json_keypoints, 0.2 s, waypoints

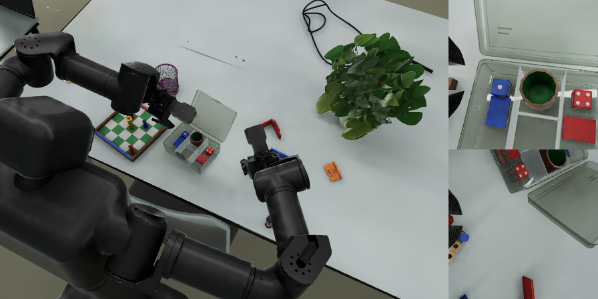R 449 -274 73, 38 48 -79, 77 -64 -2, 11. L 476 12 87, 28 -3 -96, -96 7 -29, 25. Camera -166 -492 1236, 46 23 -86, 44 -90 0
{"right": {"points": [403.7, -331.5, 168.0, 437.2, -264.3, 73.2, 460.9, -283.9, 72.7]}, "left": {"points": [442.2, 15.2, 202.2, 454.6, 13.5, 80.8, 498.1, 10.1, 93.8]}}

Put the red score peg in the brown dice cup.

{"right": {"points": [407.3, -324.0, 180.4, 445.2, -260.9, 85.1, 460.6, -273.7, 84.8]}, "left": {"points": [444.5, 34.8, 203.9, 456.8, 32.4, 82.4, 500.2, 31.3, 95.3]}}
